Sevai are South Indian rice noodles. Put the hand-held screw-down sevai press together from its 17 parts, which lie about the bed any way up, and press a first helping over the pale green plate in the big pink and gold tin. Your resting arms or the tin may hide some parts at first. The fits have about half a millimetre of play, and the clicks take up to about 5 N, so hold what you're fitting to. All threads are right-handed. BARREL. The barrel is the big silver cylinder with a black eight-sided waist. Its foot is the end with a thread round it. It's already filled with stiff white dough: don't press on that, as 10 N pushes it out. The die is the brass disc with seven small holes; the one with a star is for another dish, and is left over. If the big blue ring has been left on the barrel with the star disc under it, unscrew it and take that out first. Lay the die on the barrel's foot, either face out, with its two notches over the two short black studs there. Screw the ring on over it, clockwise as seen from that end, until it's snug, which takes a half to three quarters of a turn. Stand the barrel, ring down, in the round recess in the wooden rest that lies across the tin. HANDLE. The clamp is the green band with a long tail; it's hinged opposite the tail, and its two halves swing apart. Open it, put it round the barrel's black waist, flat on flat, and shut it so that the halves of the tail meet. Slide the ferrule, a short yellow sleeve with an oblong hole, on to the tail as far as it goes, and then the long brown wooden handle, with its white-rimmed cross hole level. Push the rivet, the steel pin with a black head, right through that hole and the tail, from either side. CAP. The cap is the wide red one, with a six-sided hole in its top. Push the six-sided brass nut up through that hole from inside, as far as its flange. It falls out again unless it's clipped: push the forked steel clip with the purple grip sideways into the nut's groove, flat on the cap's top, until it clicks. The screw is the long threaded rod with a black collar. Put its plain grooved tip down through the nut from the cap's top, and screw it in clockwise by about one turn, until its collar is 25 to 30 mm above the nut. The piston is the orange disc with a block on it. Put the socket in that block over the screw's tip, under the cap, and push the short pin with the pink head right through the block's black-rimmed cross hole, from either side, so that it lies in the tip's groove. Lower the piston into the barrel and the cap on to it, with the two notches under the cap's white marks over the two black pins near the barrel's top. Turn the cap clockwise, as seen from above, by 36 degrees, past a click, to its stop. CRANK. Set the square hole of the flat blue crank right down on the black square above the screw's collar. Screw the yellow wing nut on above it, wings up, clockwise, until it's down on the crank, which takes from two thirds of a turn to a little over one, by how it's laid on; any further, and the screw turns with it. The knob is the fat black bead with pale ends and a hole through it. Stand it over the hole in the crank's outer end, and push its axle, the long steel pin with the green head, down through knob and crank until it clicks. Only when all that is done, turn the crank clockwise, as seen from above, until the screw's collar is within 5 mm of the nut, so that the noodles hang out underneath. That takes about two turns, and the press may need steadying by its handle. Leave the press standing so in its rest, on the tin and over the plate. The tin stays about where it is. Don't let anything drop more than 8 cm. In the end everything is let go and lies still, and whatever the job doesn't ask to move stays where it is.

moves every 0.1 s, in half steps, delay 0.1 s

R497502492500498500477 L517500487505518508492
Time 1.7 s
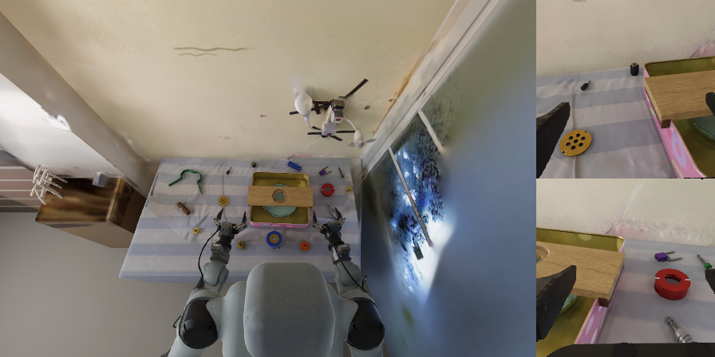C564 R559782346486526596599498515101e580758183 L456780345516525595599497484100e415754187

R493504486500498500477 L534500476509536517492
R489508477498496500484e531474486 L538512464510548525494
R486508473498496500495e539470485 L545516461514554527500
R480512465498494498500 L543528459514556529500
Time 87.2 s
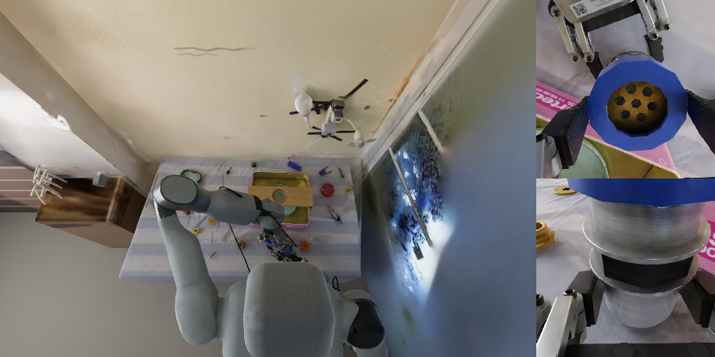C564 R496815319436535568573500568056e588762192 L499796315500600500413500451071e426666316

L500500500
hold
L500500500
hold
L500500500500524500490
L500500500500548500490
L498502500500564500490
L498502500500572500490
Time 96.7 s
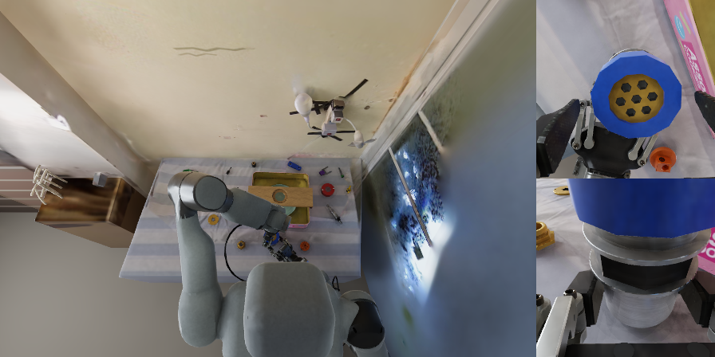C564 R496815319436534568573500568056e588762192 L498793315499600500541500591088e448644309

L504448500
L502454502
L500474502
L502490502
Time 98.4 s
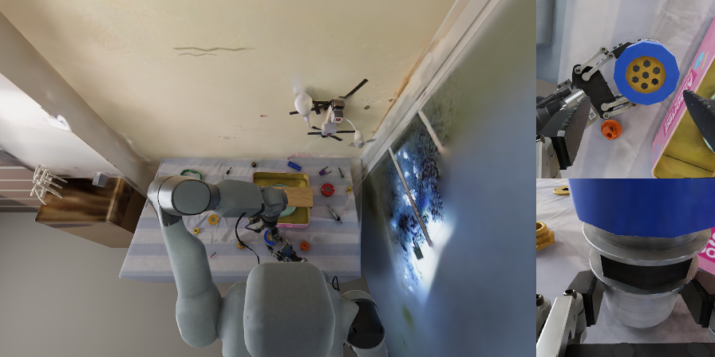C564 R496815319436534568573500568056e588762192 L500780314507599485462517591073e441637303

L501472516492444501500
L499472512492442501500
L499468512492442501500
L501462512492444501500e490476473
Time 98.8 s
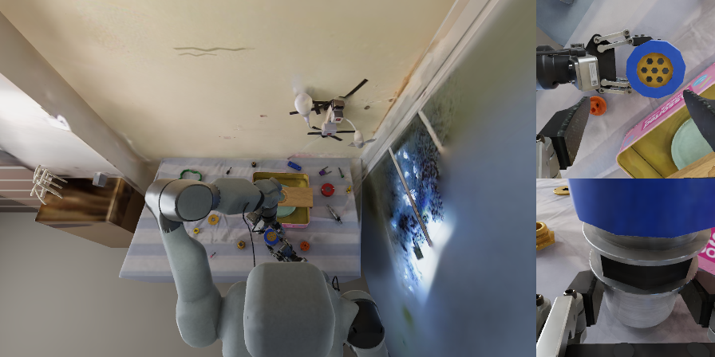C564 R496815319436534568573500568056e588762192 L502773315516597481424524560073e443631297

L503454514490444501500e482478471
L507448510490444499500
L505454512492450501500
L499462510494454504500e486480471
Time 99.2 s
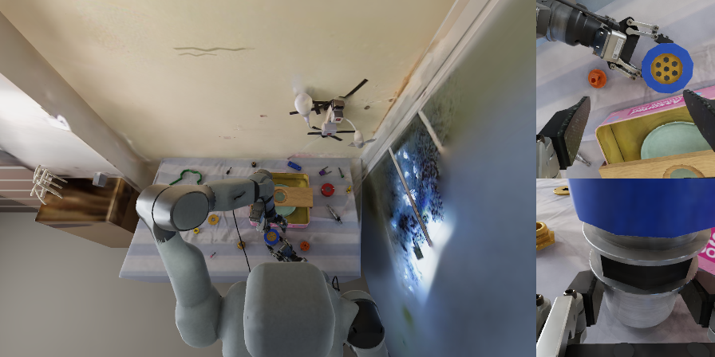C564 R496815319436534568573500568056e588762192 L504765316523595480408528527073e443626291

L493482508498476502500e473498490
L500494502
hold
hold
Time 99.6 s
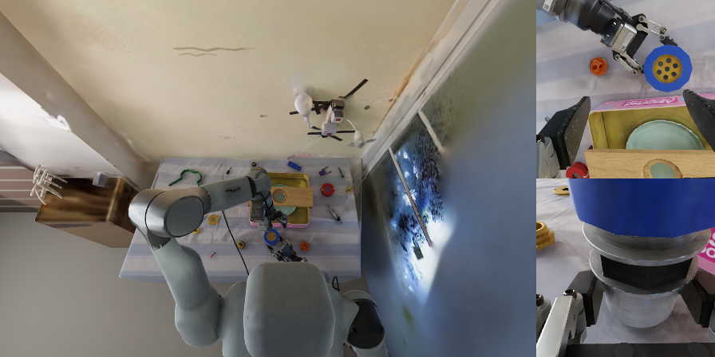C564 R496815319436534568573500568056e588762192 L504761317525595482405528513073e441623288

hold
R500482498
R500462498
R501426488516498497490
R500402476533494492490
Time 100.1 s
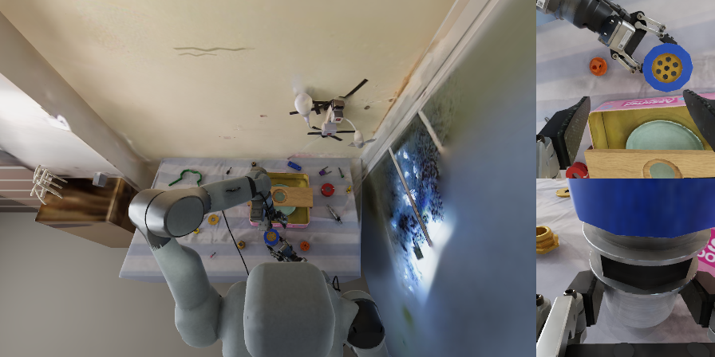C564 R496811318436535569573498569056e590760191 L504761317525595482405528513073e441623288

R499390456547490487490
R498382446557490484490
R498400446559488482490
R497420450557488484490
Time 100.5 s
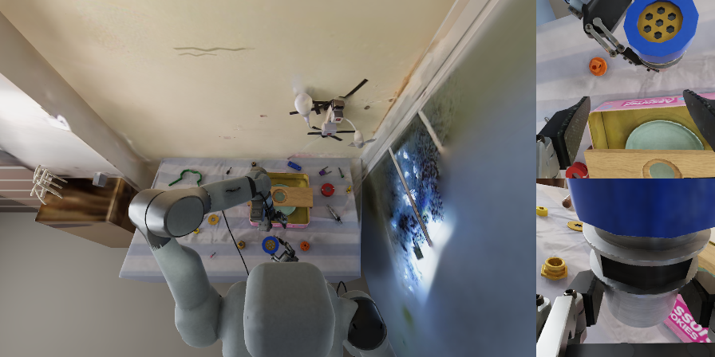C564 R496787308433513573564460565056e597751184 L504761317525595482405528513073e441623288

R505450458557490482490
R506468464557490482490
R510488471555490482490
R512492475557488482490
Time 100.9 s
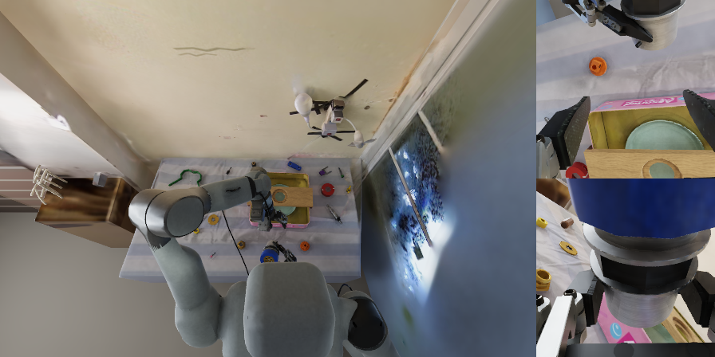C564 R496778300428492569552427545056e602748185 L504761317525595482405528513073e441623288

R513492483557488480490e537514549
R515490491557490482490e548516561
R508486497559488482490
R508486505559490482490
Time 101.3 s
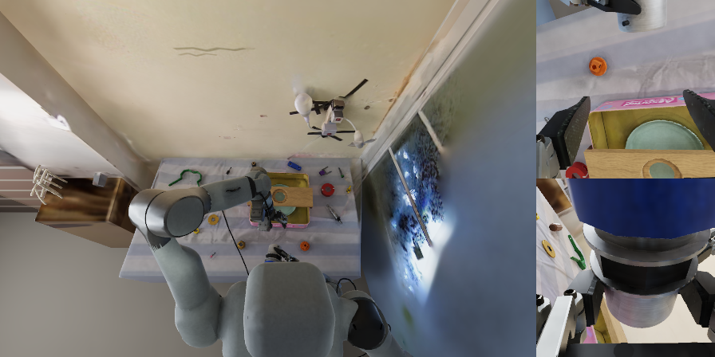C564 R498776297420476554536408513056e608750194 L504761317525595482405528513073e441623288

R513480517559490482490e535520572
R513478523559490482490e539516581
R510478527561488480490
R508476529559488482490
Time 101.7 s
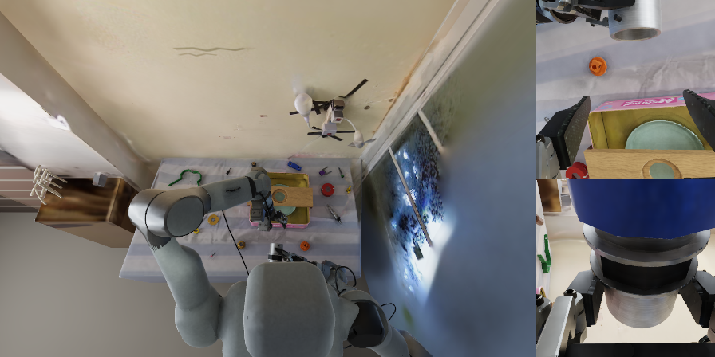C564 R500773300412469535523406474056e613755207 L504761317525595482405528513073e441623288

R512478539559490482490
R509480543561490482490
R507486551561490482490
R504488556561490482490
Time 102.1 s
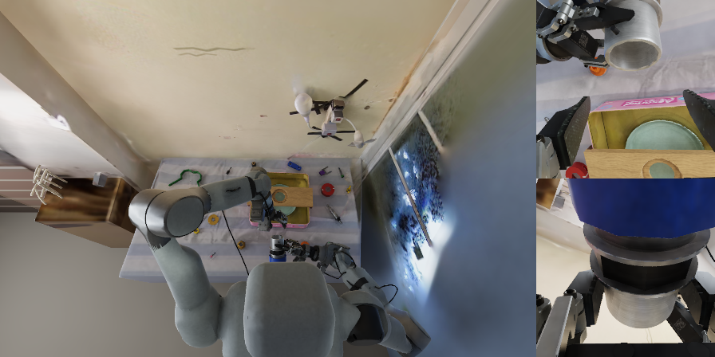C564 R501770306406470516515420441056e615758221 L504761317525595482405528513073e441623288

R504490556555490484490
R504490554551490485490
R504492532529494492490
R501490514508500501490
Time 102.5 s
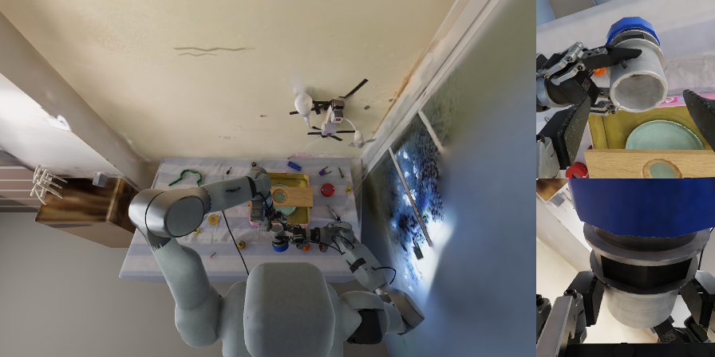C564 R501769316402480500511447416056e615760236 L504761317525595482405528513073e441623288

R500496500
R500496500e506496504
R500494500e506496506
hold
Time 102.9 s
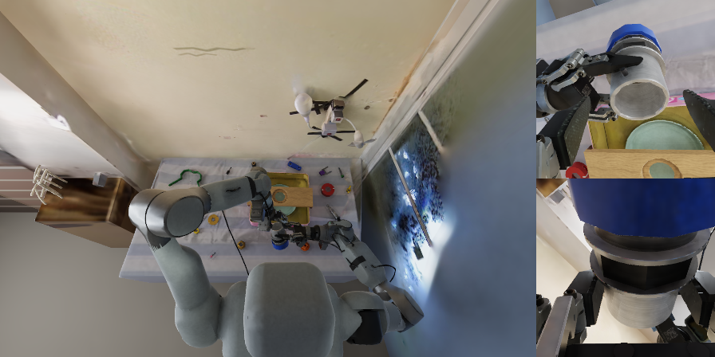C564 R501769316402479500512447416056e615760238 L504761317525595482405528513073e441623288

R502496502
hold
hold
hold
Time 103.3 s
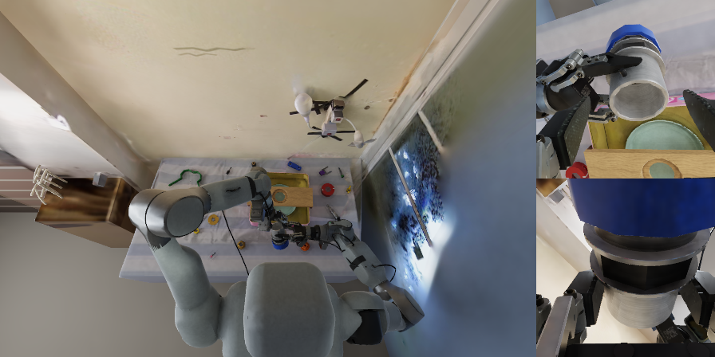C564 R501769316402479500512447416056e615760238 L504761317525595482405528513073e442624288

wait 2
L502514496
L502526494500500502500
L505538486e471536538
L507542486e457548547
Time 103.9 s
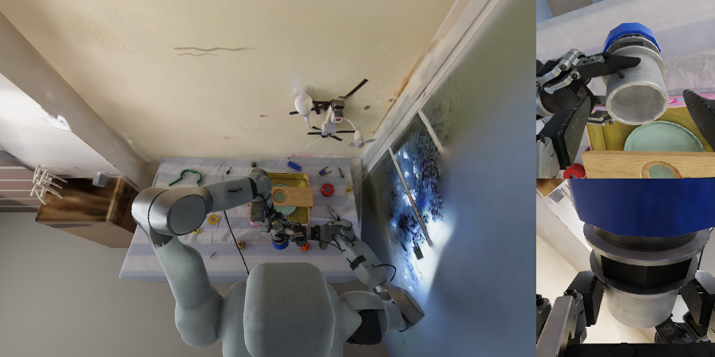C564 R501769316402479500512447416056e615760238 L504766317523596484404525513073e441626291

L513534483
L511528487
L509526493e468542532
L509526493e455552537
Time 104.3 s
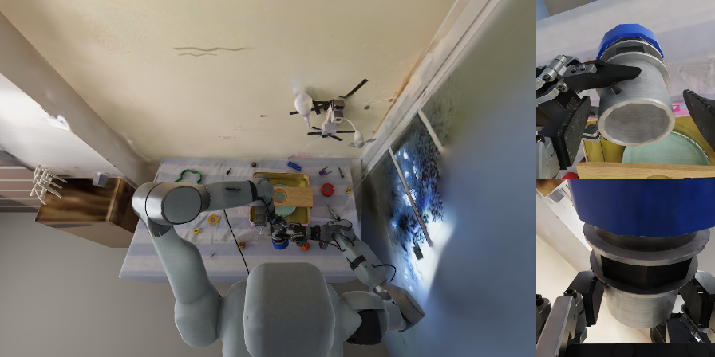C564 R501769316402479500512447416056e615760238 L505772315523596483404525513073e436632297

L511514491
L506504494
hold
hold
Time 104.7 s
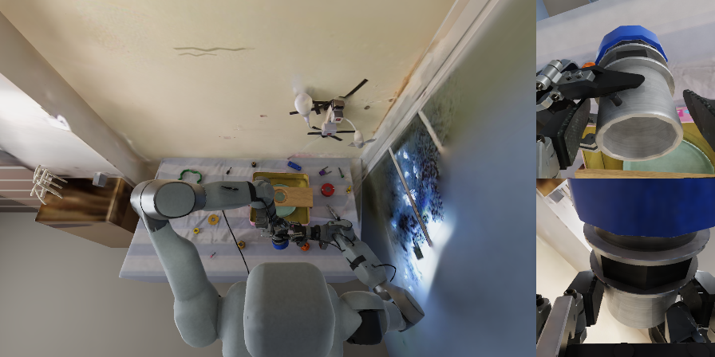C564 R501769316402479500512447416056e615760238 L506774314524595482404527513073e432637300

hold
L500500500500500500470
L500500500500500500470
L500500500500500500478
L500500500500500500487
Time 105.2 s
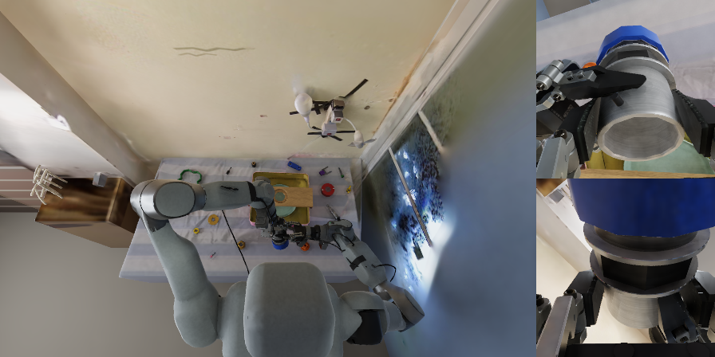C564 R501769316402479500512447416056e615760238 L506774314524595482404527513056e432637301

L500500500500500500487
L500500500500500502487
hold
hold
hold
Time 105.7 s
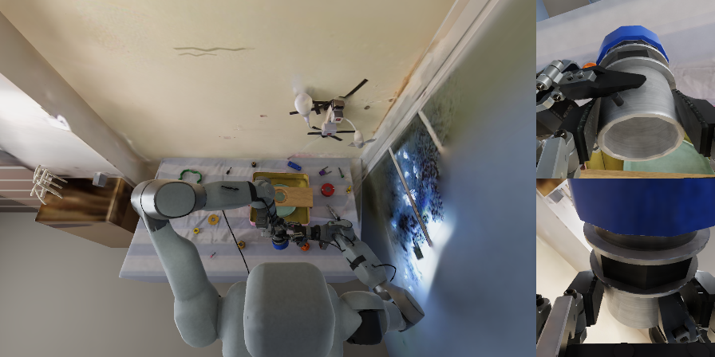C564 R501769316402479500512447416056e615760238 L506774314524595482404526513056e432637301

hold
R498500500500500500514
R498500500500500500512
R500500500500500498509
hold
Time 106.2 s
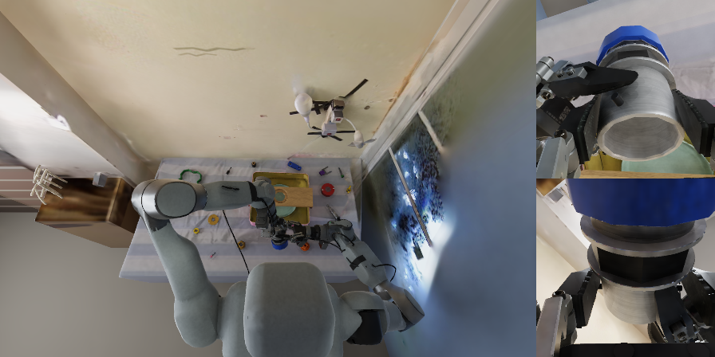C564 R501768316402478500512447416066e615760238 L506774314523596482404525513056e432637301

R500504498
R500504498
hold
R514506499
R528508500
R546512503
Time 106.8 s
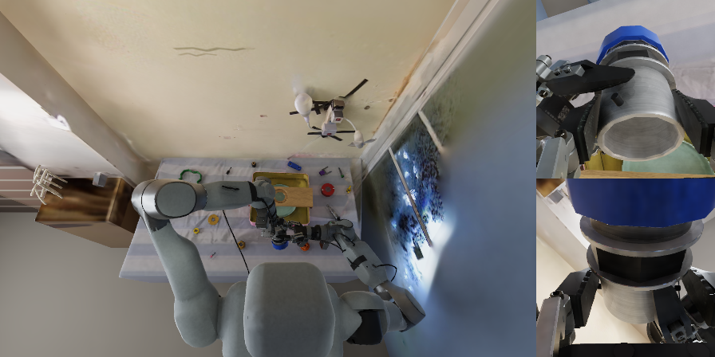C564 R503768316402479499512447416066e616759238 L506774314523596482404526513056e432637301

R556514502
R552516503
R544514503e526474508
R526508502e519480509
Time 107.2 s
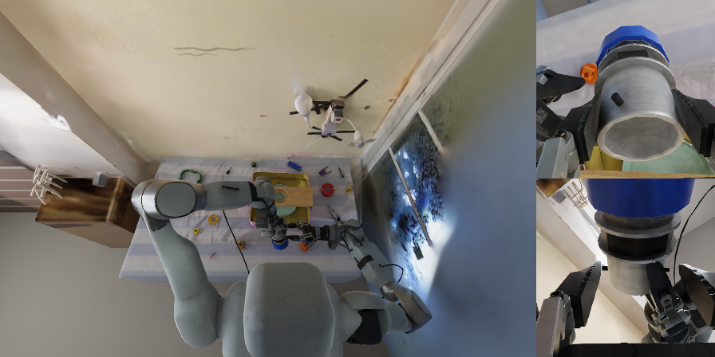C564 R513770316402479500512447416066e620756237 L506774314523596482404526513056e432637301

R510506501
hold
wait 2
L483500511510510499490
L469500522522518499490
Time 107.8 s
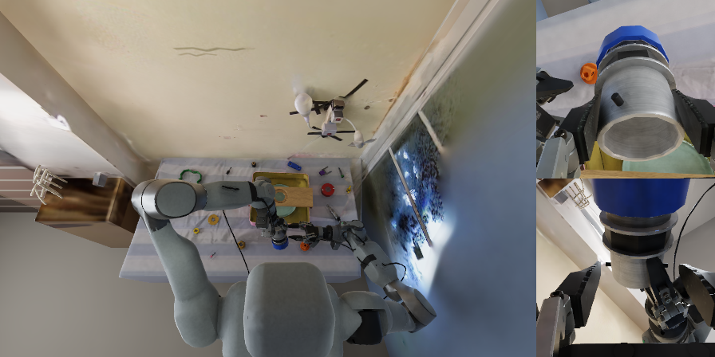C564 R515771316402479500511447416066e622754238 L506774315523596483405526515056e431637300

L452502531534526502490
L442504534542532503490e426508473
L434510536544534501490e414516470
L436514532544536499490
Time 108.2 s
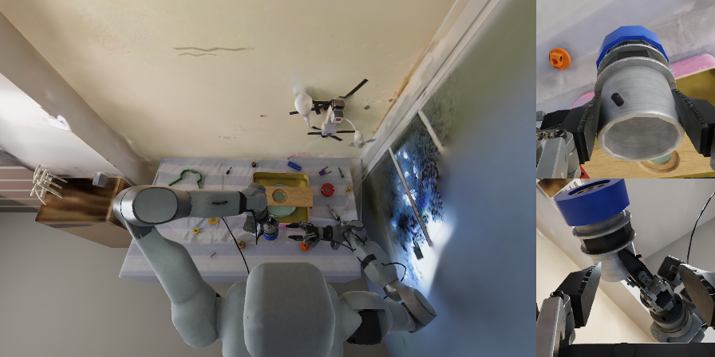C564 R515771316402479500511447416066e622754238 L494774325521597509412515544056e419638295

L434518530544536501490
L432520532544534503490
L451520551540526503490
L469518570536520502490
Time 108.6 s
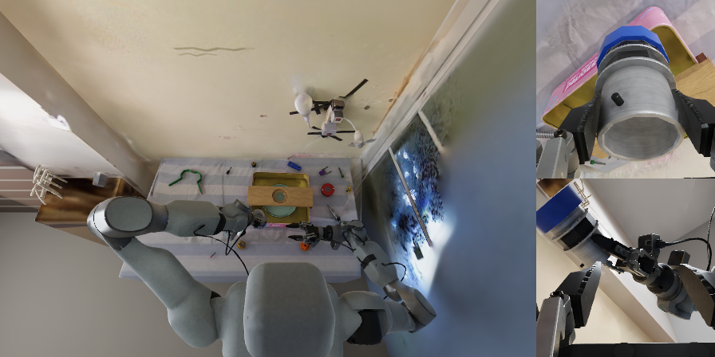C564 R515771316402479500511447416066e622754238 L483777334525591533425497566056e408641291

L523508584514496503490
L567500585490470501490
L606484597486468499490
L604482603486468499490
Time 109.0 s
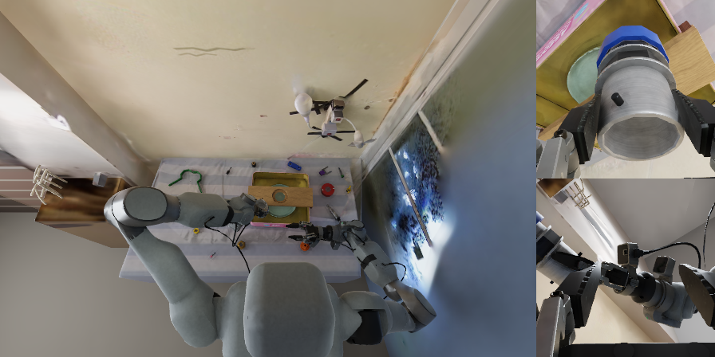C564 R515771316402479500511447416066e622754238 L489779349520591537419494559056e416644299

L594488596488470499490
L584492590490472499490
L554510560494482500490e539552545
L530526538498490500490e506560536
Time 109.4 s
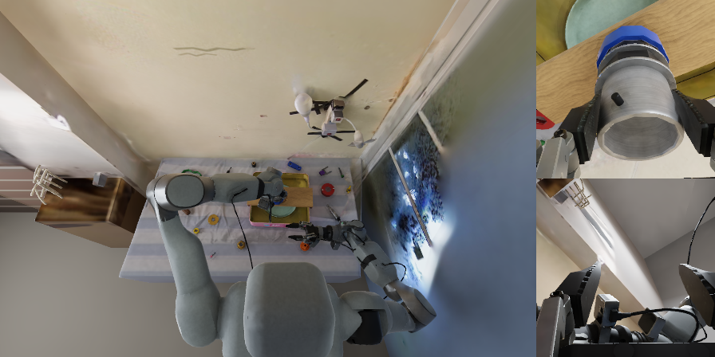C564 R515771316402479500511447416066e622754238 L508777367513594532409499540056e435649310

L509524513
L504510502
hold
hold
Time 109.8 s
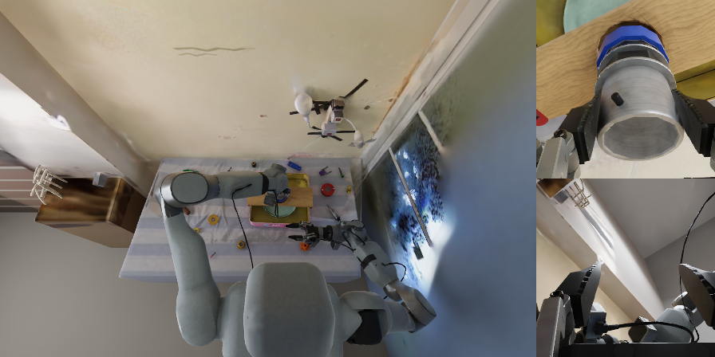C564 R515771316402479500511447416066e622754238 L509780368512594531408500538056e435655314

hold
L500506504
L502512504502500498490
L502516504e479530511
L498512500e479526509
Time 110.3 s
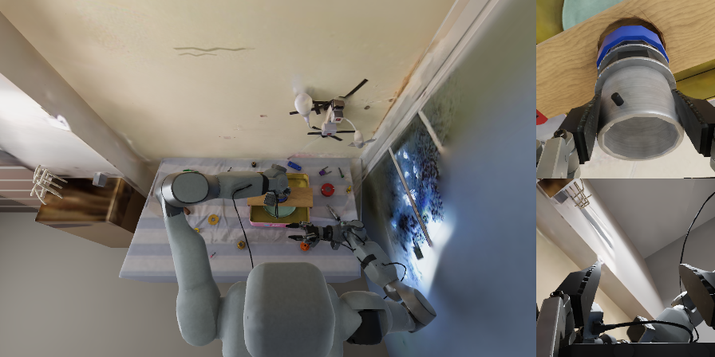C564 R515771316402479500511447416066e622754238 L509781369513594532408499538056e435656314

L500506496
hold
hold
hold
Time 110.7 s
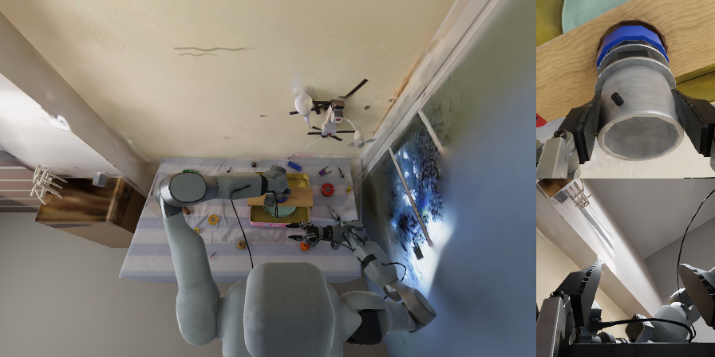C564 R515771316402479500511447416066e622754238 L509783368513594532408500538056e433659315

L498502502
L498504502
L498506500
L498506502e480526505
L498506502e478530507
L500500500
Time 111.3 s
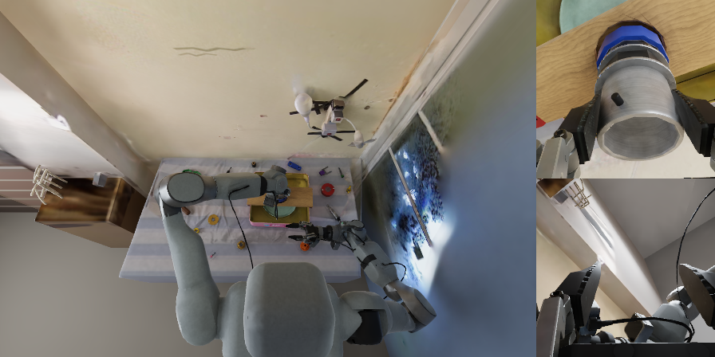C564 R515771316402479500512447416066e622754238 L509783368513594532408500539056e431661315

hold
hold
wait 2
L500494502
L500488500
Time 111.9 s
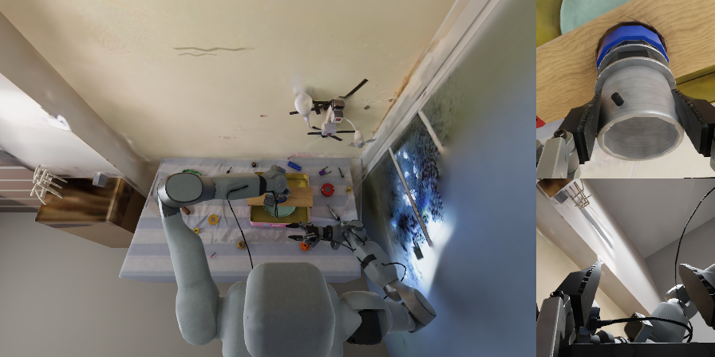C564 R515771316402479500512447416066e622754238 L509783368513594531408500538056e430662316

L502488502
L502494500
Le494506502
Le494506502
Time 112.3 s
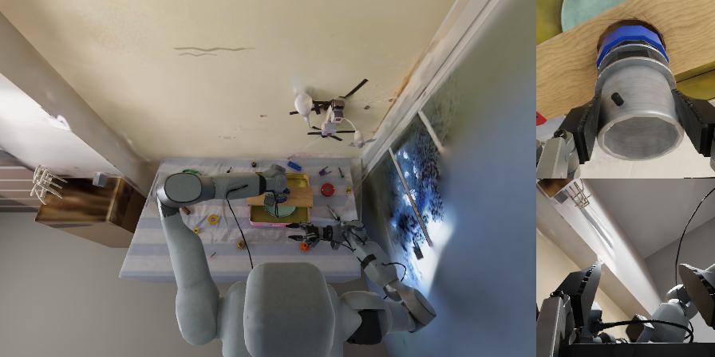C564 R515771316402479500512447416066e622754238 L509781369513594532408500538056e430662315

hold
hold
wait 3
L502504500
L504508500
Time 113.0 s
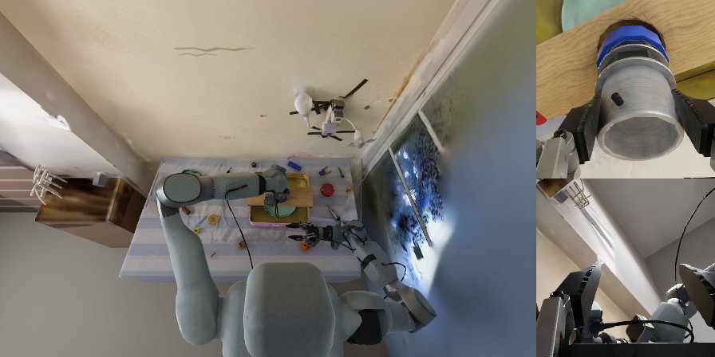C564 R515771316402479500512447416066e622754238 L509782368513594532408500538056e429663316

L502506502
Le492510501
Le492508501
hold
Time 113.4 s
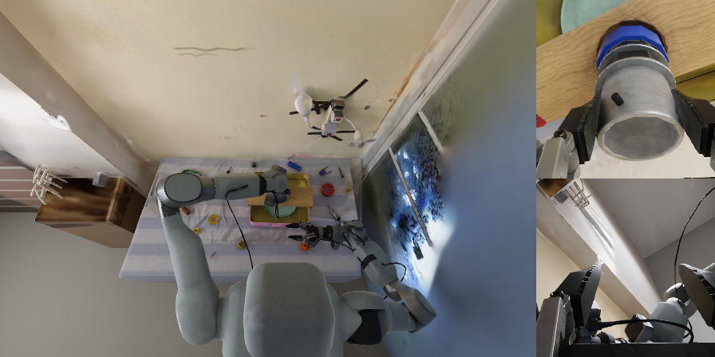C564 R515771316402479500512447416066e622754238 L510783368513594532408500539056e429664316

hold
hold
L500500502500500498490
L500502502
L500506500
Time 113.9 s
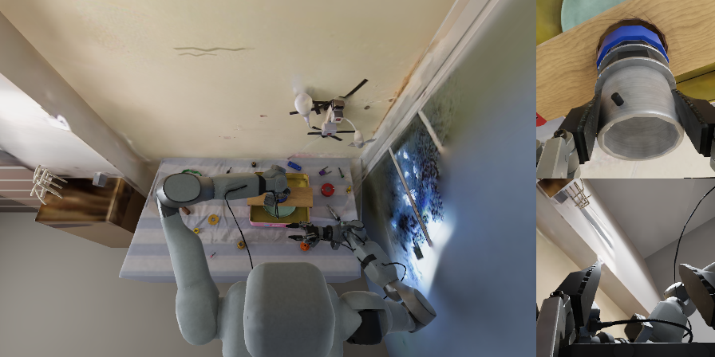C564 R515771316402479500512447416066e622754238 L509783369513594532408500538056e428665316

L502506500
L502506500e492518503
L500500500
L500500500
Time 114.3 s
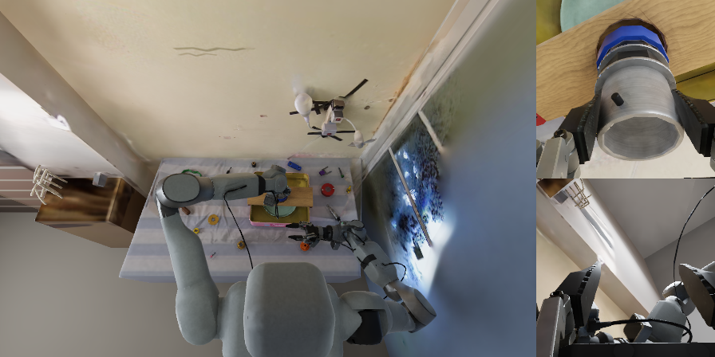C564 R515771316402479500512447416066e622754238 L510783369514594532408500538056e428666316

hold
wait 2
L500494500
L500490500
L500490502
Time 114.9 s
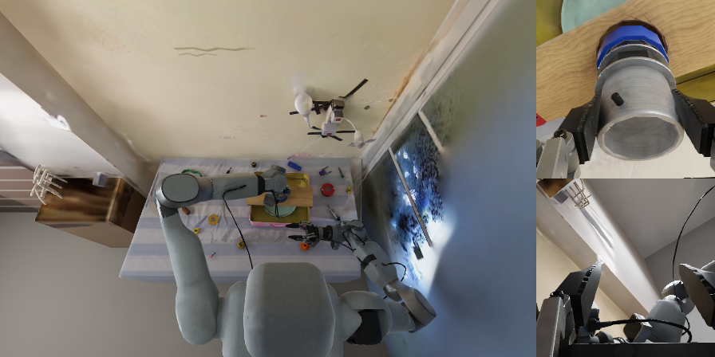C564 R515771316402479500512447416066e622754238 L509782369514594531408501538056e427666316

L502494502
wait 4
L498500498
L498502494
L498504494
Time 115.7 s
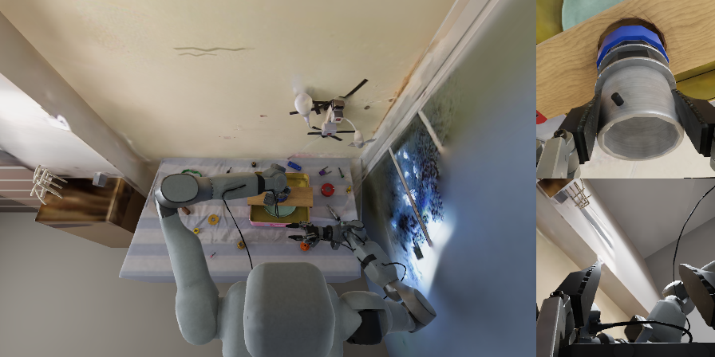C564 R515771316402479500512447416066e622754238 L510782369514594531408501539056e427666316

hold
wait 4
L498502500
L498504502
L498504500
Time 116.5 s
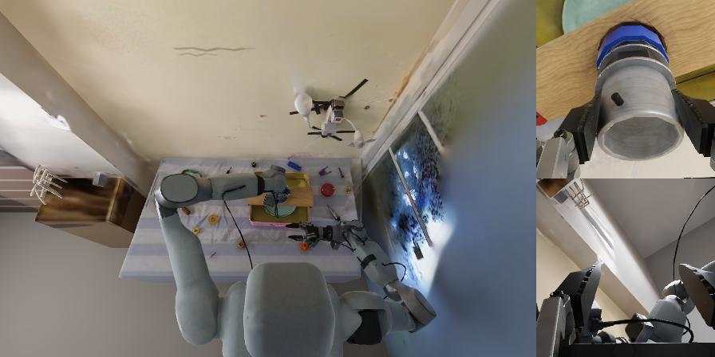C564 R515771316402479500512447416066e622754238 L509782368514594532408500539056e427666316

L500506500
L500506500
L500506500
L502506500
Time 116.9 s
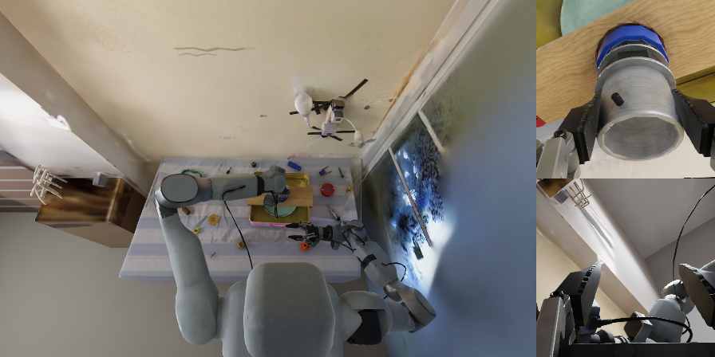C564 R515771316402479500512447416066e622754238 L509783368514594532408501539056e427667316

L502508500e496518504
L500508500e494520504
L502508498
L502506500
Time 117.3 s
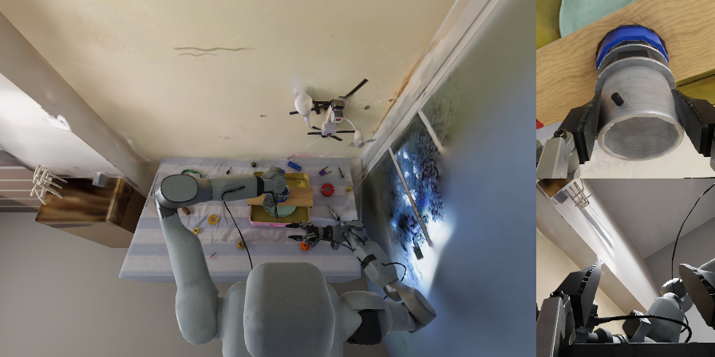C564 R515771316402479500512447416066e622754238 L509785368514594532408501538056e426669317

L502506500
L500508500
L500500500
hold
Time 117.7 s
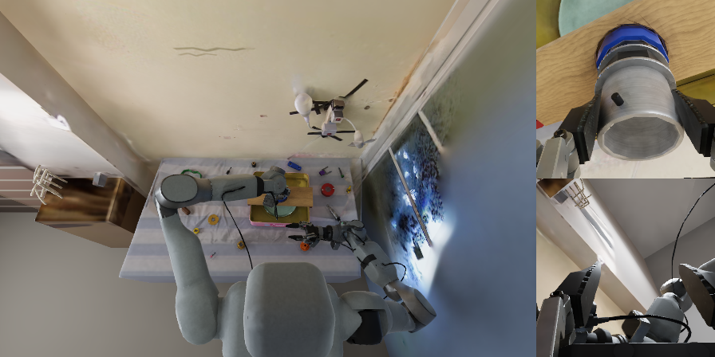C564 R515771316402479500512447416066e622754238 L509785369514594532408500539056e426669317

hold
hold
L500502500500500500516
L500502500500500500516
L500502498500500500513
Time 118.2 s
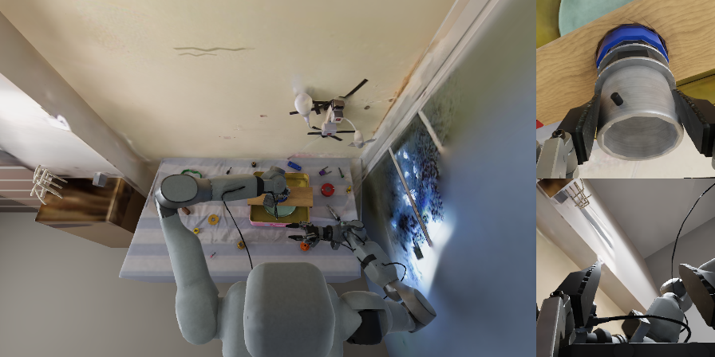C564 R515771316402479500512447416066e622754238 L509785369514594532408501538067e426669317

L500502498500500500505
hold
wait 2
L498490496
L496480494
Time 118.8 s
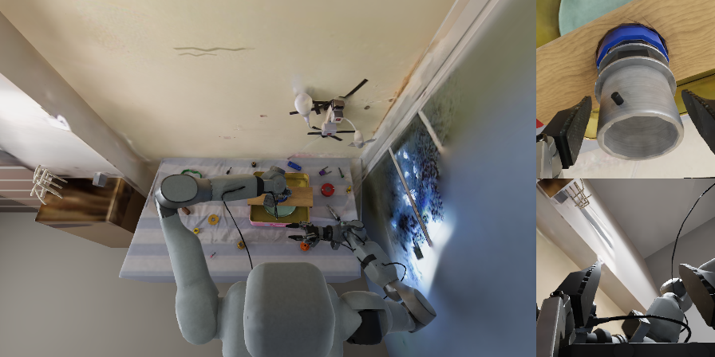C564 R515771316402479500512447416066e622754238 L509784368514594532408501538071e425669316

L496472494
L497472492
L497472492
L497472492
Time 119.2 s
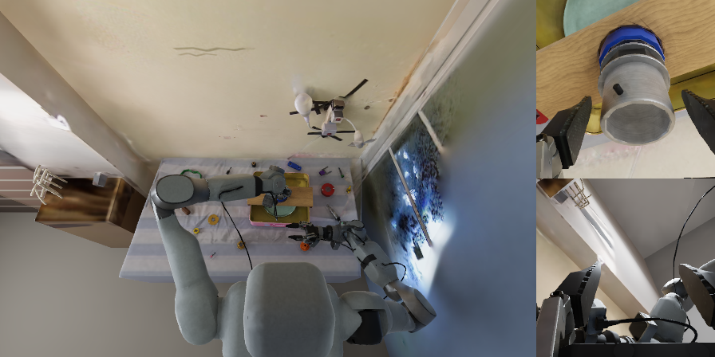C564 R515771316402479500512447416066e622754238 L508779367514594532408501538071e424666315

L498470494
L498470494
L463460486503490488500
L429450477504478476500
